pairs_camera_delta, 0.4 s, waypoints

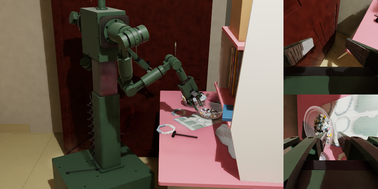R 351 75 2078, 45 71 54, -74 64 -22, 30. L 98 -150 2648, 61 53 59, 49 33 -81, 85. Base. Head -49 46. Camera 869, 0 -94 -34

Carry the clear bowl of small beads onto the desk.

R: position x=+15 y=+23 z=+17 rotation rx=-0.1 ry=-0.1 rz=-0.1 grip=-5 | L: position x=+0 y=+0 z=+0 | base forward=+0 left=+0 turn_left=+0.0 | head pan=+0.1 tilt=+0.0
